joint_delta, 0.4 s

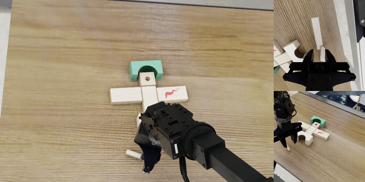R joints 21 -6 52 1 43 -49, 186 70 40, 1 0 -100, -94 35 -1, 27. Camera -8 212 738, 39 -16 -90, -6 -99 15

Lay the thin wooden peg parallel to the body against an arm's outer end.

R515512517498477526499
